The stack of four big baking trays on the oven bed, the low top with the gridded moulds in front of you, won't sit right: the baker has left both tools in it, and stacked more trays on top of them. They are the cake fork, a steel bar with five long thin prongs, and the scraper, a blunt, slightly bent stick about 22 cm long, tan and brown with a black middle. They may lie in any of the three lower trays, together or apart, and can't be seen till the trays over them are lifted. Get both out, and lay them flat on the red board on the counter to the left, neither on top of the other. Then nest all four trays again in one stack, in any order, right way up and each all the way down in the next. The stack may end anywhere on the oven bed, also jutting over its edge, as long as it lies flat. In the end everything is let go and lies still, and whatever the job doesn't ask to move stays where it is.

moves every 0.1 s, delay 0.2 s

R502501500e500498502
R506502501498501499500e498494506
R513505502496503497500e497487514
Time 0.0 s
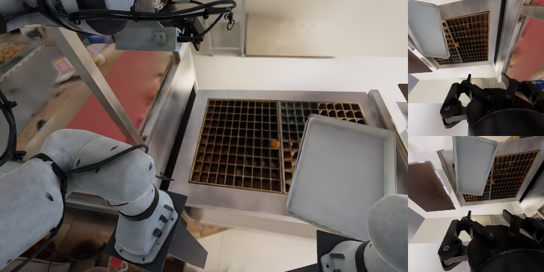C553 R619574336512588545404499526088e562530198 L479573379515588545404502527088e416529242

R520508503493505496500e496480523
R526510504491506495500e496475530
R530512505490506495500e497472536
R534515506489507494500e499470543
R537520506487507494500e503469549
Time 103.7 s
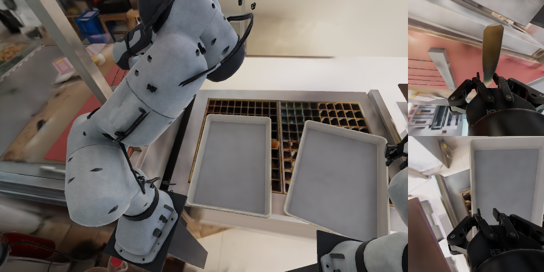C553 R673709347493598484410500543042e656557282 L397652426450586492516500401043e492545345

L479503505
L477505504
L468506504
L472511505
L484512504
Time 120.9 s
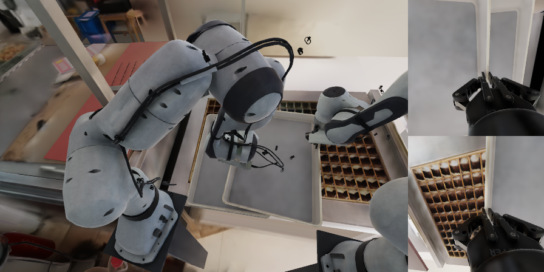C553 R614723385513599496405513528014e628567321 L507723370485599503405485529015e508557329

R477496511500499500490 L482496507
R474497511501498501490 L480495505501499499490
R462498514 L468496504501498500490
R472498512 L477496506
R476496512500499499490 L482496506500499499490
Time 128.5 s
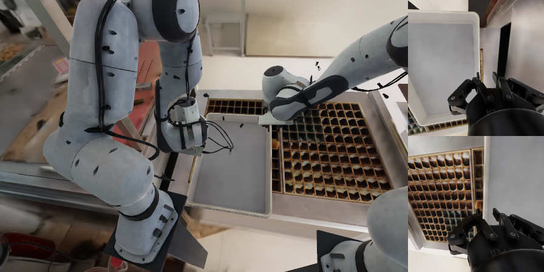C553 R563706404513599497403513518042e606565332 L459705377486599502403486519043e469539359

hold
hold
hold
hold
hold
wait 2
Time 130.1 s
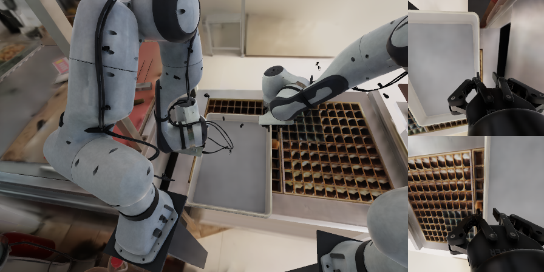C553 R563706403513599497403513518042e606564332 L459705377486599502403486519043e470539358

done
